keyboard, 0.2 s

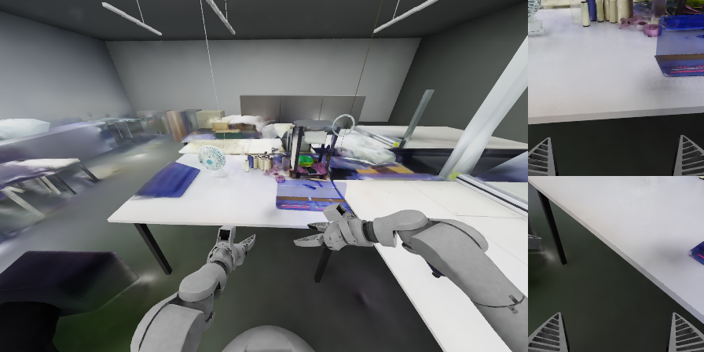R 166 509 402, -55 67 49, 67 1 74, 99. L -101 538 413, 9 53 84, 99 0 -11, 112. Base. Head 0 30. Camera 695, 0 50 86, 100 0 0

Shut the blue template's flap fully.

L> x1 B 10 -1 0.0
